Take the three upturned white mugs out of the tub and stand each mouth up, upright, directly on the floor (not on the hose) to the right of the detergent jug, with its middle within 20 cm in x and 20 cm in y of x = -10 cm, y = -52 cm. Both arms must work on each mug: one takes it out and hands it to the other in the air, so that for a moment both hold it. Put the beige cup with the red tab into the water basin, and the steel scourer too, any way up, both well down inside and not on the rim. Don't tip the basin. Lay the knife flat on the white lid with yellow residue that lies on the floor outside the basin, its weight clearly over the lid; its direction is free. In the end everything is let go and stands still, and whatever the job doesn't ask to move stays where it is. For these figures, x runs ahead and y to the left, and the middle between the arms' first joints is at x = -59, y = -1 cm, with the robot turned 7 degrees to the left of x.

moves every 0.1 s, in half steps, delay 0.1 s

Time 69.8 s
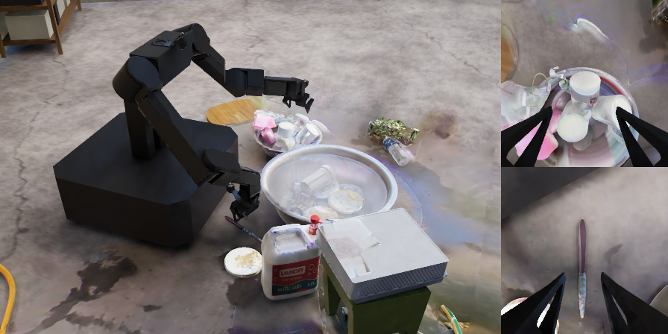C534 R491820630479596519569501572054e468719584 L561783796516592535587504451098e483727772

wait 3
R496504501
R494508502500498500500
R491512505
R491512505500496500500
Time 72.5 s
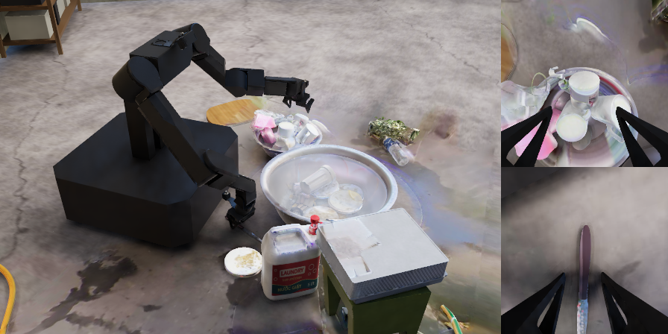C534 R487831633478596518567501574054e467725591 L562783796516592535587504451098e483727772

hold
R500498500
R500496500
R500494500
R500494500
R501496497500500500460
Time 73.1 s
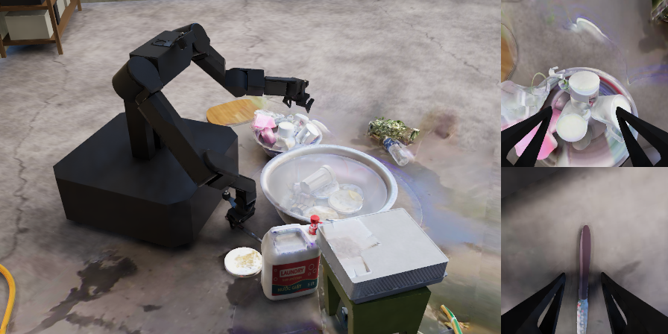C534 R487831633478596518567501574054e467725592 L562783796516592535587504451098e483727772

R501496497502500499460
R501496497502502499460
R502496499500500500480
R502496499500500500488
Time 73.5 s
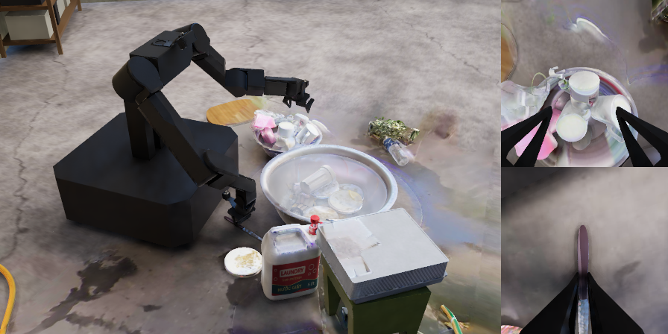C534 R487831633478596518567501574013e467725591 L562783796516592535587504451098e483727772

R500498500502500499488
R498498501502500499488
R499478496 L502516506
R501458497 L503532509
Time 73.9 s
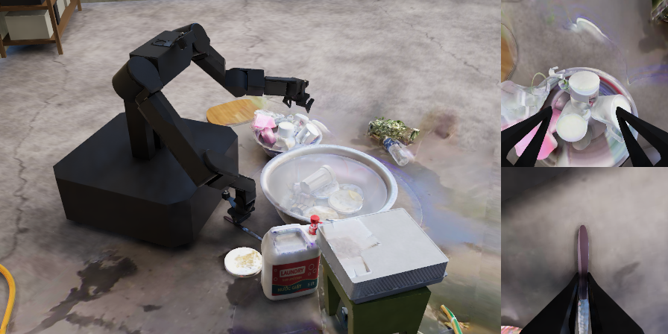C534 R486831633478596518566502575013e467725590 L562783796516592535587504451098e484727772

R512442492502508499490 L502556512
R523434481503514497490 L501572510
R523454458503524497490 L499578509495496504500
R521474441501534497490 L497578514497496503500
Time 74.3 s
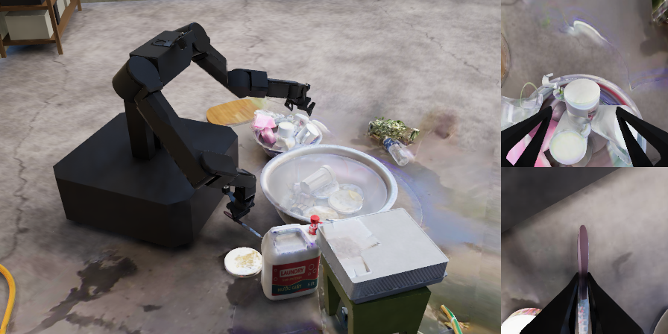C534 R486822630478596519572502569013e465722582 L565791800518591536586503450098e487726769

R519490429499538498490 L494566513495496504500
R518494432502538499490 L490560508494494506500
R509502431501540502490 L488538502498496505500
R510506426498542501490 L485522495496496506500
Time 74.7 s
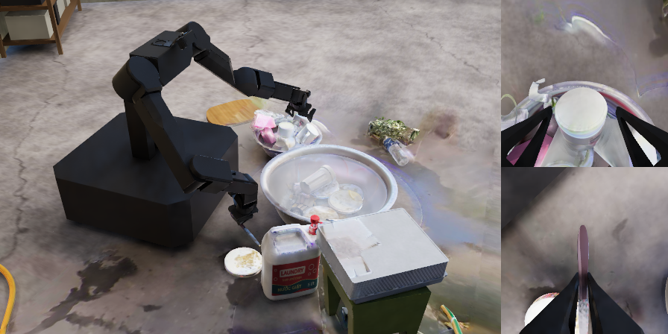C534 R491818618485596525586500550013e458719572 L567801804518591536587503450098e494723766

R511504419498542501490 L491510493
R511504419499542503490 L494510494
R511504419497542503490 L495508493
R511504419496542501490 L494510494
